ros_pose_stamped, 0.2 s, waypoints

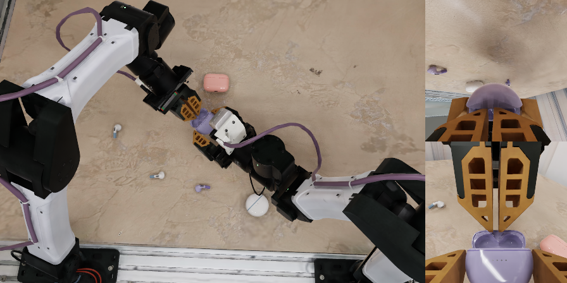R 290 32 94, 64 73 -24, 77 -62 14, 49. L 307 62 110, -34 -58 -74, 78 -61 12, 0. Camera 18 16 802, 31 0 -95, 4 -100 1
right_pose: {position: {x: 0.2898, y: 0.0317, z: 0.0941}, orientation: {x: -0.691, y: -0.376, z: -0.579, w: 0.215}}
right_gripper: {position: 0.0491}
left_pose: {position: {x: 0.3068, y: 0.0616, z: 0.1098}, orientation: {x: 0.847, y: 0.391, z: -0.294, w: 0.206}}
left_gripper: {position: 0.0000}

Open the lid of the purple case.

right_pose: {position: {x: 0.2905, y: 0.0324, z: 0.0954}, orientation: {x: -0.690, y: -0.374, z: -0.580, w: 0.216}}
right_gripper: {position: 0.0419}
left_pose: {position: {x: 0.3068, y: 0.0603, z: 0.1116}, orientation: {x: 0.848, y: 0.388, z: -0.294, w: 0.209}}
